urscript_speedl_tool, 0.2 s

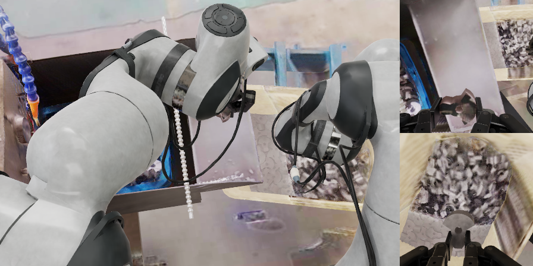R 325 1320 424, 2 100 0, 32 -1 -95, 20. L 44 1012 401, 2 100 -3, 99 -2 -15, 50. Camera 1855, 0 95 33, 100 0 0

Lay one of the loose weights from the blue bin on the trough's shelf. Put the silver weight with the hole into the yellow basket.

speedl(in_tool([0.005, 0.004, 0.096, 0.00, 0.00, 0.00]), a=5) # right
rq_move(255) # right
speedl(in_tool([0.004, 0.016, 0.058, -0.01, 0.02, 0.01]), a=5) # left
rq_move(228) # left
